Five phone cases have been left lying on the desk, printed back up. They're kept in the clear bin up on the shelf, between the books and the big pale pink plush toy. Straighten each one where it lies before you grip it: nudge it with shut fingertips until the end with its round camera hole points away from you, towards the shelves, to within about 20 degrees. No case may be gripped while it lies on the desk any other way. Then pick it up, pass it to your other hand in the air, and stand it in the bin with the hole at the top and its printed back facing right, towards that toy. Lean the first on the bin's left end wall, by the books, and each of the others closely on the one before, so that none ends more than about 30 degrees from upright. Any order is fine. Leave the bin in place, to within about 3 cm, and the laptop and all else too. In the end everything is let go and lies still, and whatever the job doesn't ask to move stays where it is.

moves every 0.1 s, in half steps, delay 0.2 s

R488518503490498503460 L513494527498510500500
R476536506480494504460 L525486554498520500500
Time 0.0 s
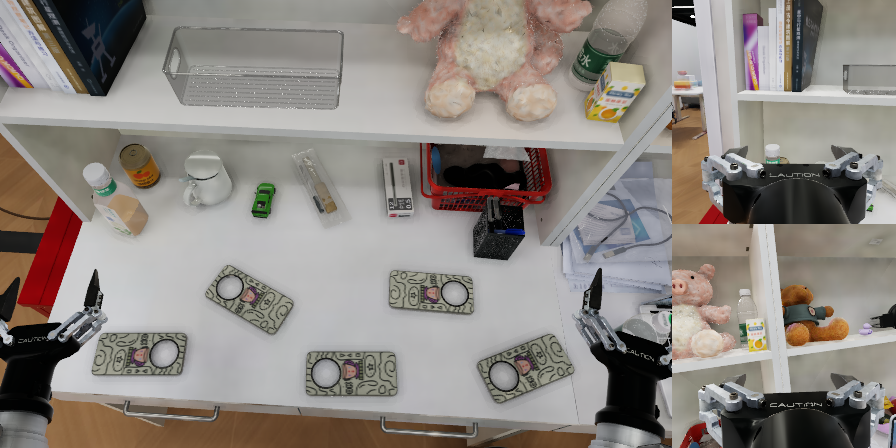C561 R599651313528494596596508473102e570665151 L405648315493513599599494508102e399652152

R469538507478492504460 L524478566500522502500
R480522504486496503460 L512488541498512502500
R480520506486496503460 L512488541498512502500
R475532508480494504460 L523484554498518502500
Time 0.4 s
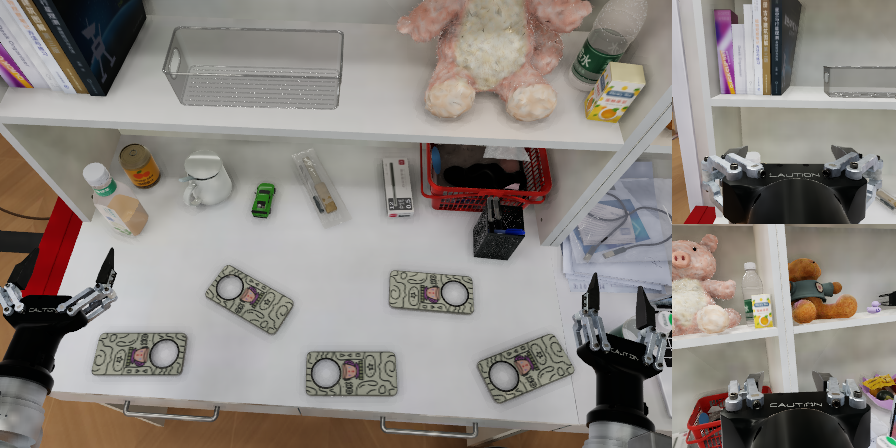C561 R595658313525507597596508475055e572665151 L410645324505515599600493495102e390655163

R471536509478494504468 L524480566498520502500e422482588
R480520506486496501482 L516490543498514500500e439472556
R478518506486496503500e534494515 L519488536496512502500
R474534506480494504500e546492524 L534482545494514503500
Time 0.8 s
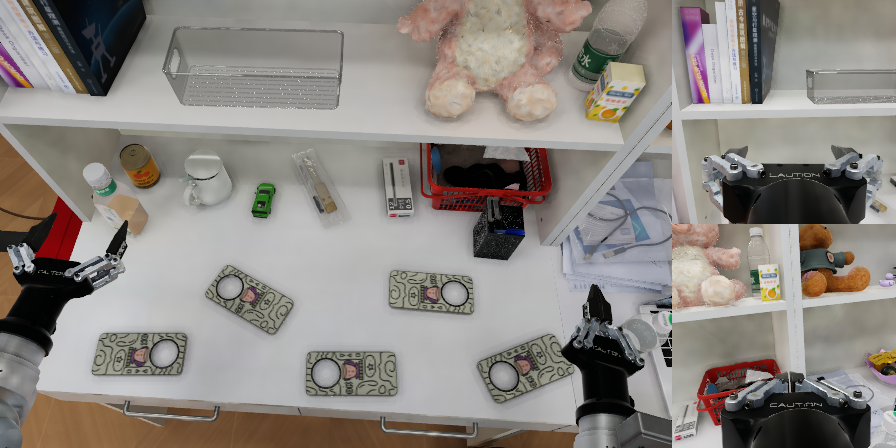C561 R591666314521521595597507477002e575666154 L415642334517516597598494483102e380654177

R467536509478492502500 L541470554496516502500e436458590
R480522506486496503500 L525484534496510502500e447452557
R479518508488494503500e549486526 L528482521494504505500
R476534506480494504500e562482536 L546472520492504501500
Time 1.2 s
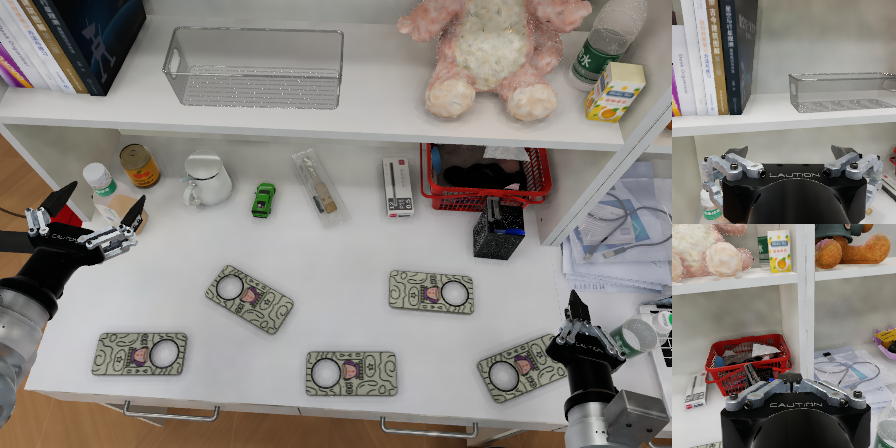C561 R586673314517535592598506479000e582665159 L422638343527520594596494474102e369649191

R473542509476492502500 L562456522494508503500e452434587
R483524508486496501500 L539472512496506502500e451422555
R483522508486496503500e552480537 L538474502494500505500
R474538506478494504500e585458552 L550470497490494503500
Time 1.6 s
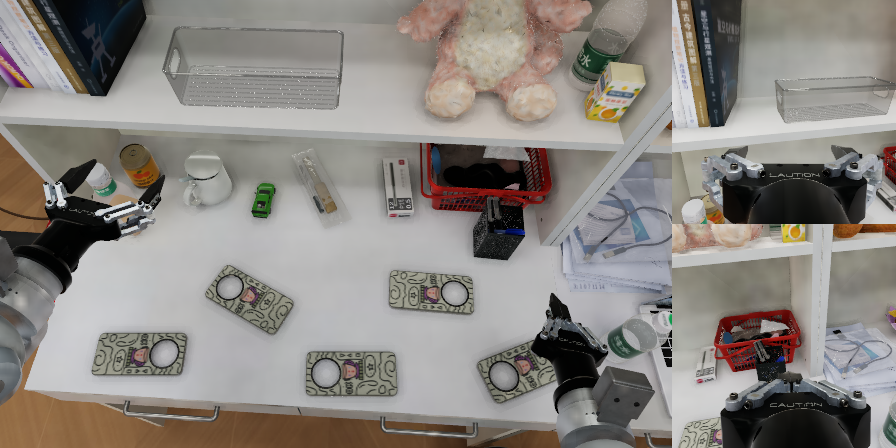C561 R581679314513547587598506482000e590664166 L430632347529524592596493471102e362640205

R477540508478492500500 L568452494492498505500e478430592
R483524508486496501500 L548470494e479428558
R484526505486496501500e548470546 L540472494496498504500
R476536506480494504500e558460561 L551470491490494503500
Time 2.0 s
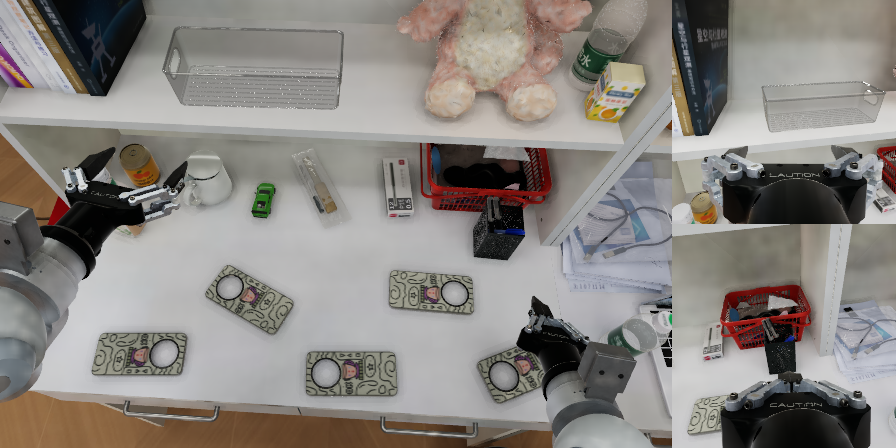C561 R576686314508559581599507485000e601659176 L439625347526530592597493475102e358630220

R477542508476494502500 L572452491492498503500e550540624
R487526509486496501500 L552464495e523494578
R481534510482494502500e536468561 L520484498
R469554507470492505500e547452590
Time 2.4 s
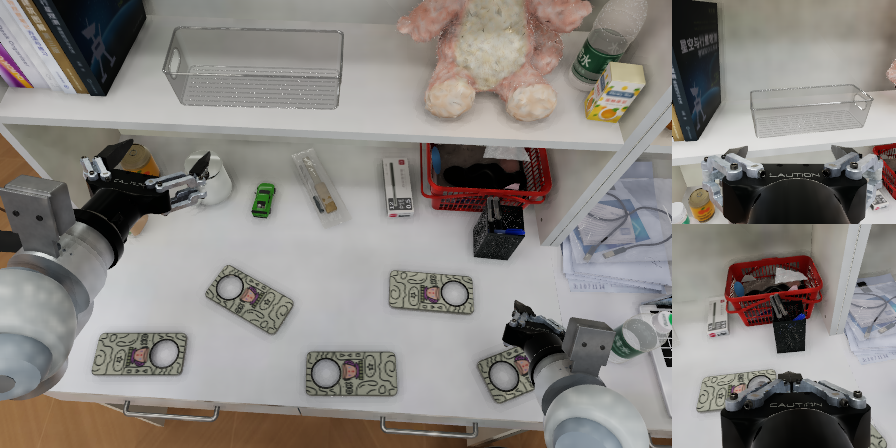C561 R572693314504569572599508487000e610654187 L448619346522536591598494479102e363633236

R483536510478494502500 Le486464495
R481538512478494502500 Le482454496
R469554509470492505500e520464590
R483538510478496502500e521462570
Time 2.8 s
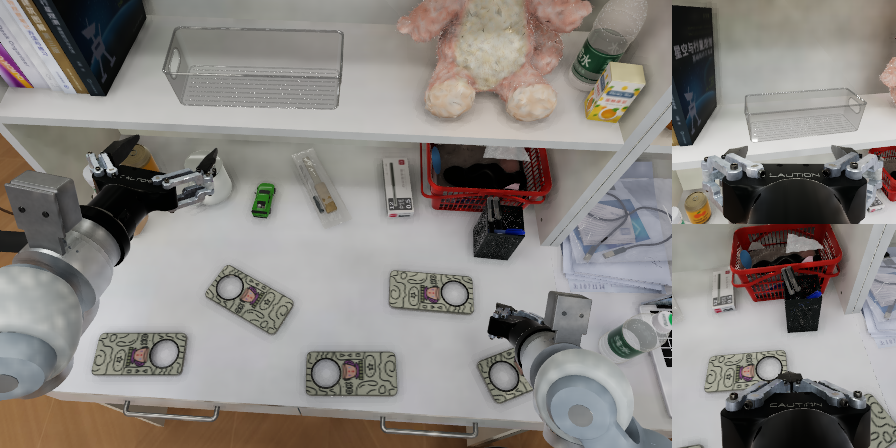C561 R566701314498580559599510490000e616648200 L450618346522536591597495478102e362628239

R489536511480496500500 Le488462497
R477542508476494502500 Le484454496
R479540510478496502500
R491522507488498501500
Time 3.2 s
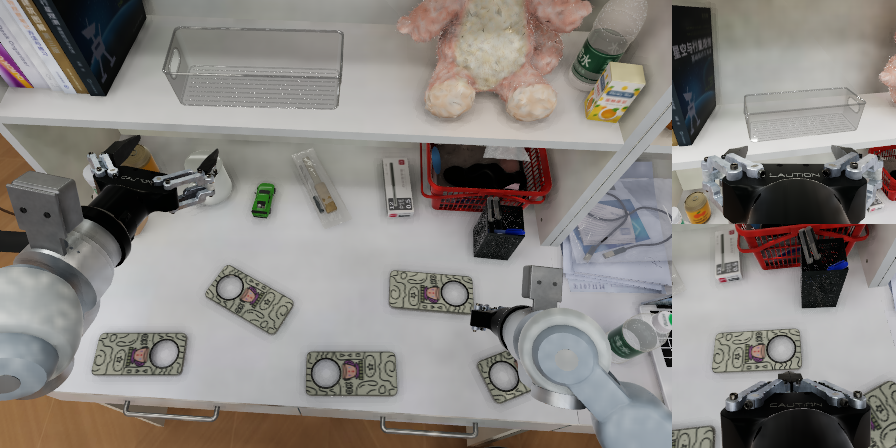C561 R560709314492590544599512493000e618642214 L450618346522536591597495478102e360625238

R493520507490496501500e505472536
R486522503488496503500e504468540 Le490466497
R494520505490498501500 Le490464497
R496518504492498501500
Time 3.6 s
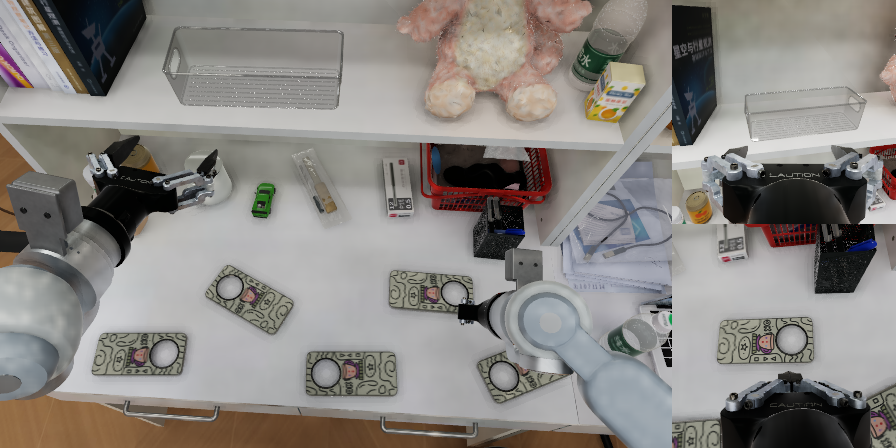C561 R556714315489594534599513495000e618638224 L450618346522536590597495478102e359622238

R490516503492498501500e499480530
R492514503492498501500
R492512505494498501500
R492512503492498501500 Le494476499
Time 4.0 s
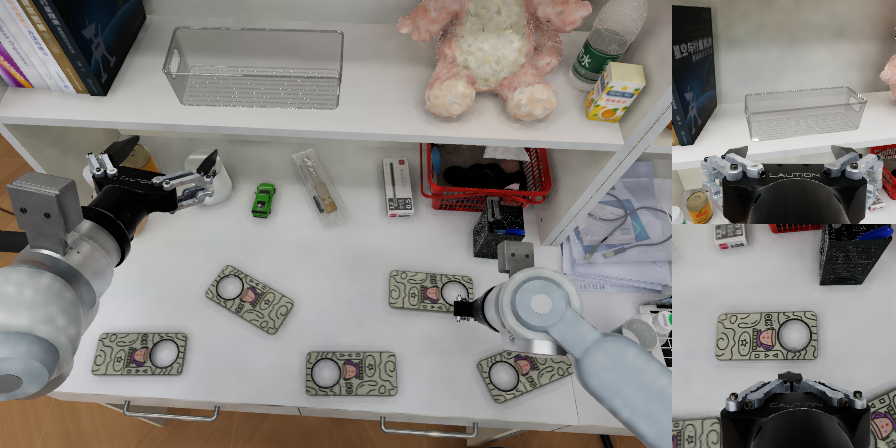C561 R555717315488595528599514495000e618634230 L450618346522536590597495478102e358619237

R492510503494498501500e500476526 Le494476499
R498504504
hold
hold
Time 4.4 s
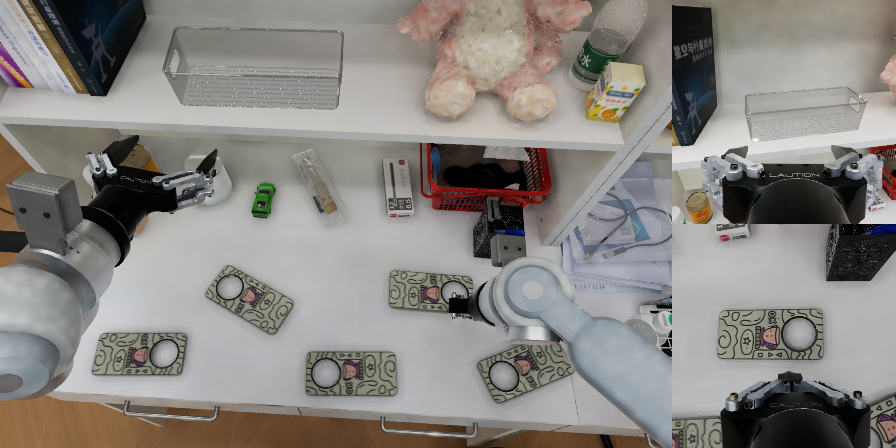C561 R554719315487596524599514496000e618631234 L450618346522536591597495478102e358616237

hold
hold
hold
hold
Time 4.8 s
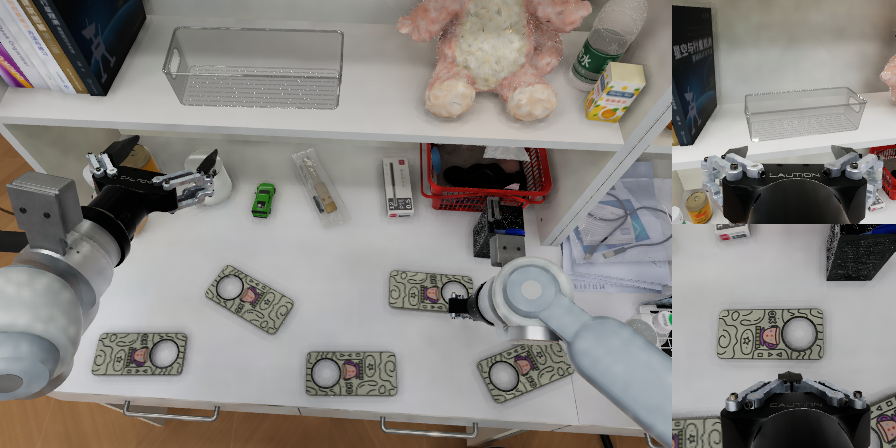C561 R554719315488596523599514496000e618630234 L450618346522536591597495478102e358616237

hold
hold
R506512522497502488500
R512522543494504476500
R505526556493502472500
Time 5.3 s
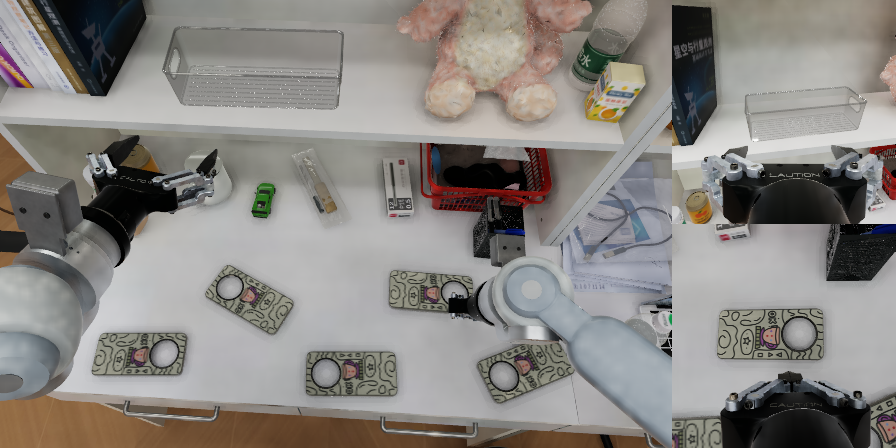C561 R555719316490597523599512495000e617630236 L450618346522536591597495478102e358615237

R511528555493502470500e444488592
R512532543494502476500e455476576
R517532537496502480500
R516534521499502490500
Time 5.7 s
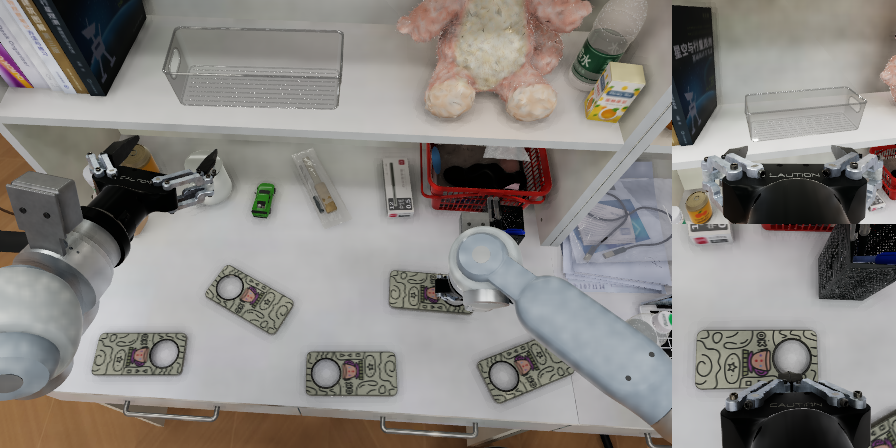C561 R557724325508598519600494493000e608632250 L450618346522536591597495478102e358615237

R507532511
R516522517e494472521
R521510530e493458531
R519494548505498510500
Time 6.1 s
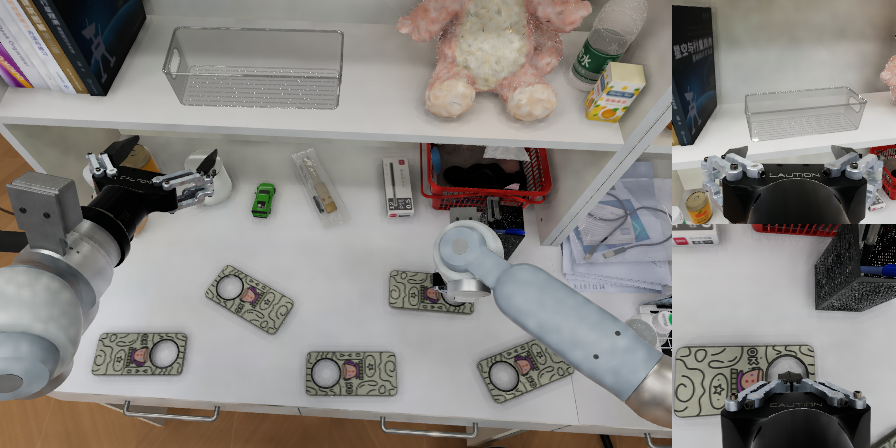C561 R559730330513598518599488492000e603631256 L450618346522536591597495478102e358615237

R501496550508496523500
R492498547509498529500
R486498543509498529500e514476497
R470498543510498521500e497478512
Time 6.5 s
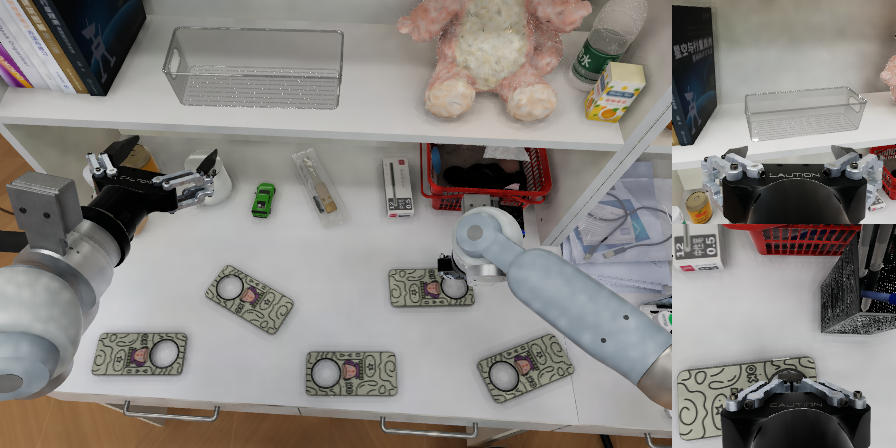C561 R559731339501598522600500494000e604626258 L450618346522536591597495478102e358615237

R462500546509498513500
R464502527505498508500
R458502522504500504500
R444502525506500503500e471486533
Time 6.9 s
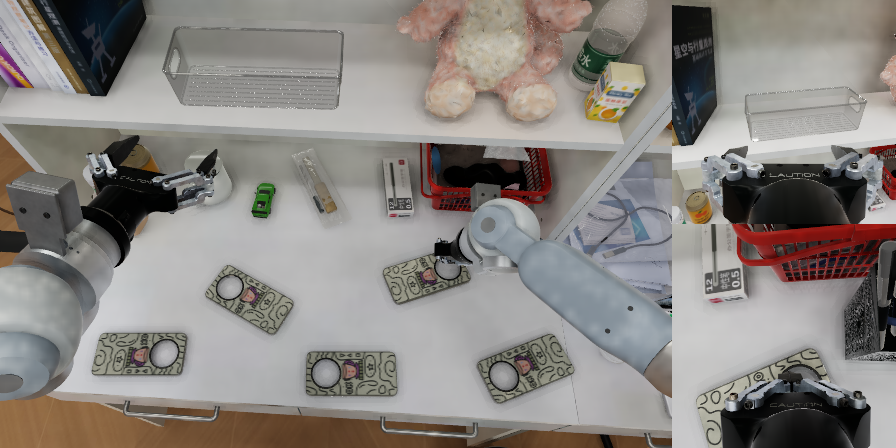C561 R552731348486595527599515496000e603623260 L450618346522536591597495478102e358615237

R447500517e475478532
R455498512502498502500
R445500513502500504500
R447500509
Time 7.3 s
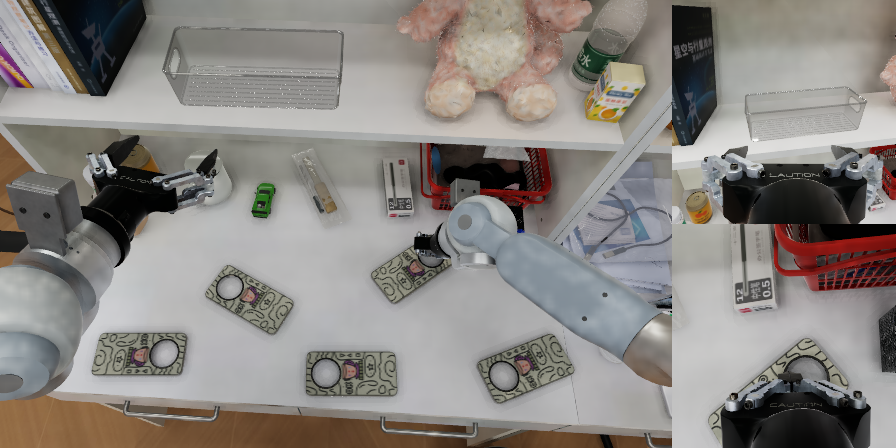C561 R542731352484594531598518496000e599622265 L450618346522536591597495478102e358615237

R444500503501496508500
R438500506499498512500e480494518
R448502501499498510500e482488518
R450500501501498506500
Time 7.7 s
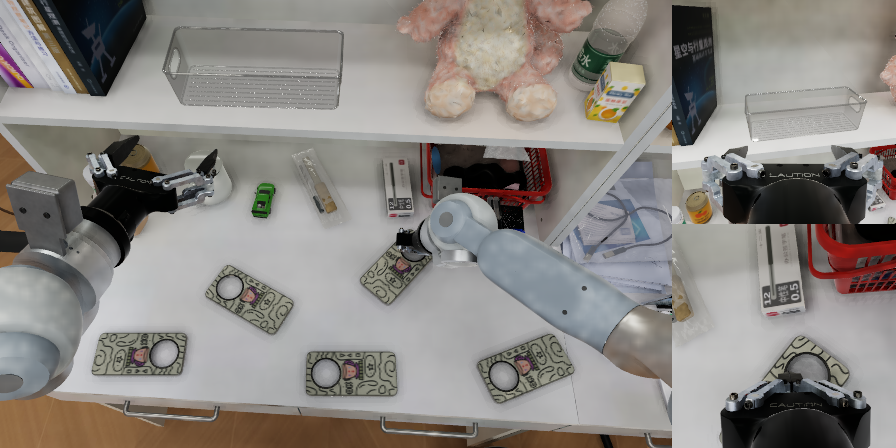C561 R531731354479593531597523497000e595623268 L450618346522536591597495478102e358615237

R442502499500498504500
R444500497
R444500499500500498500
R438500504499502494500
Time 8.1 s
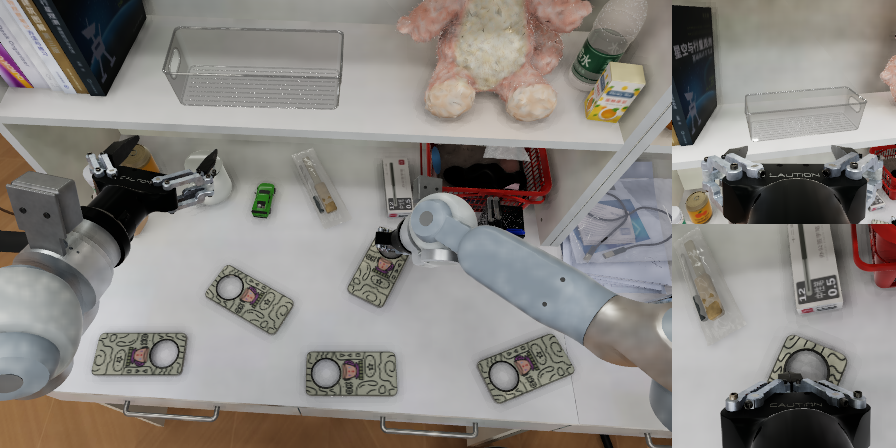C561 R520731354474591531596528499000e590622271 L450618346522536591597495478102e358615237

R444498499e460492526
R456498504499500494500e458488526
R465502513501502486500
R476478496499498492500
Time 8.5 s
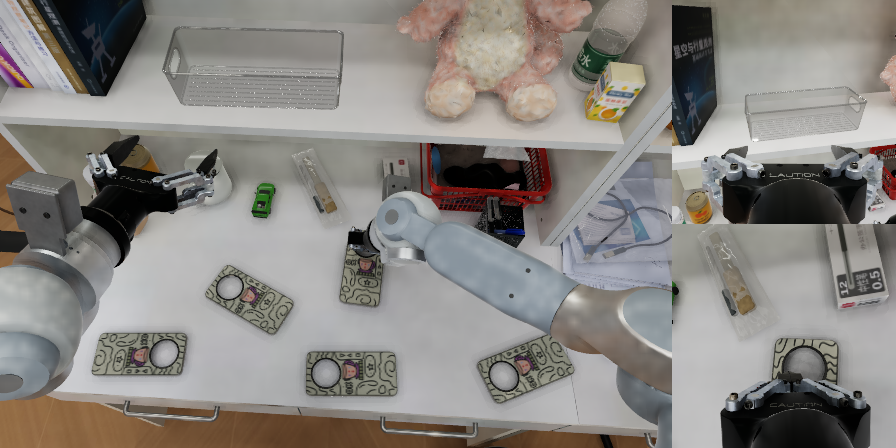C561 R510731355477592531597525497000e583622276 L450618346522536591597495478102e358615237

R516456482
R535462463505504491540
R504478437509502485540
R476490420507496485540
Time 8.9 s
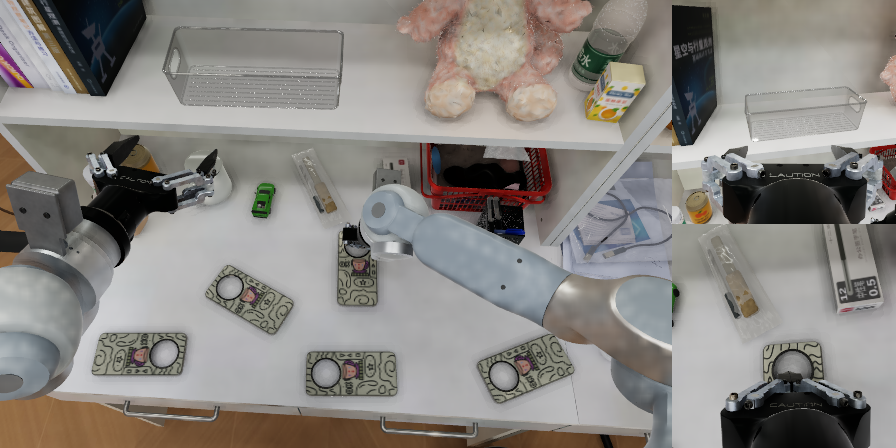C561 R511726354483593532598519496004e582619277 L450618346522536591597495478102e358615237

R487494449505498491540
R494494460503500494540
R501494464505502491540
R495496462503498492534
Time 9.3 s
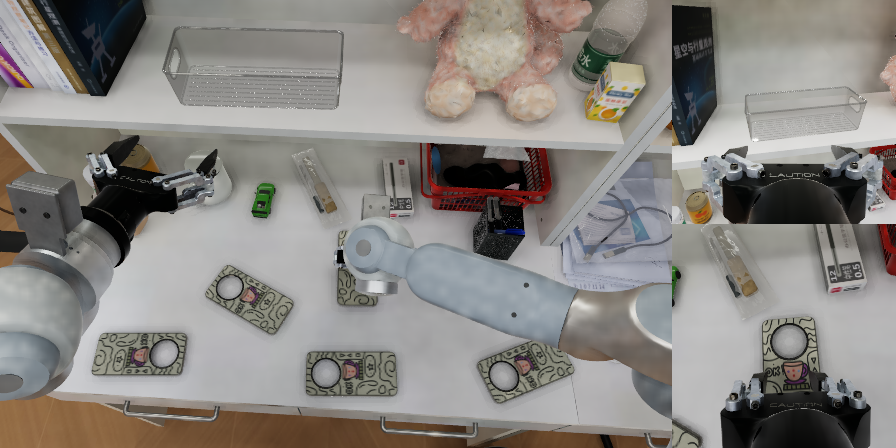C561 R510724343492593537599511495060e585618276 L450618346522536591597495478102e358615237

R495498468503498494521e504512496
R498496476503500494509e504514496
R496498476
R494496482502500498500
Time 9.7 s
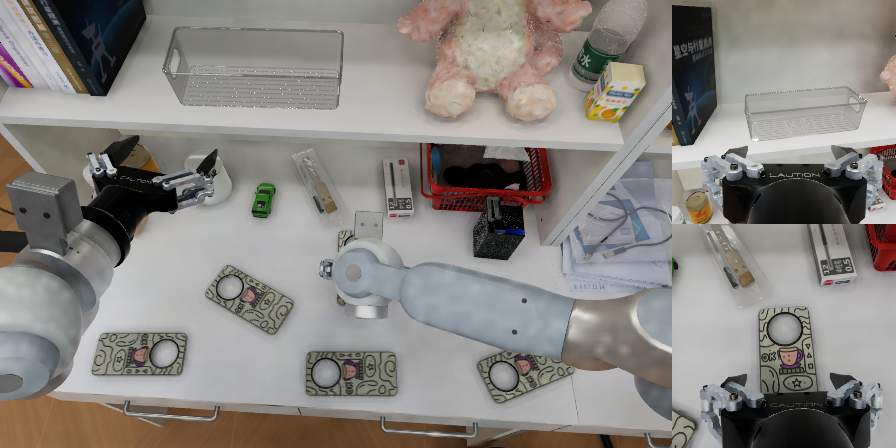C561 R511723337497592540600505495101e586619275 L450618346522536591597495478102e358615237

R497496484
R496498482502500496500
R500500482
R495500486
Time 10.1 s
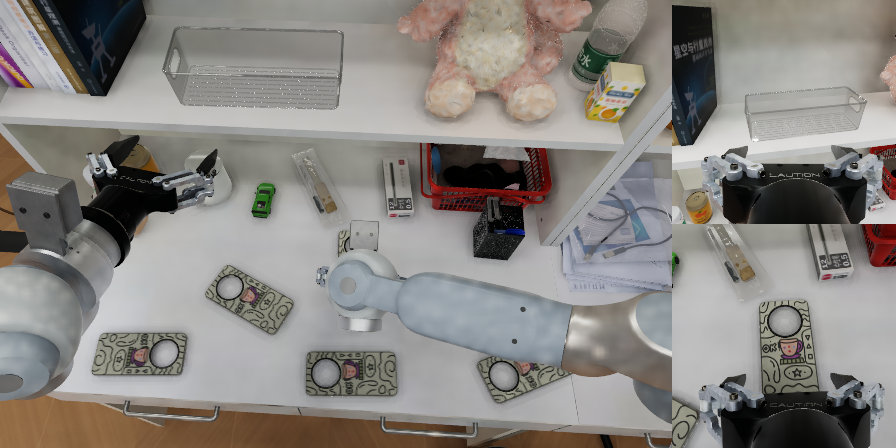C561 R510723334499591541600503494101e586620275 L450618346522536591597495478102e358615237

R495500492
hold
hold
hold
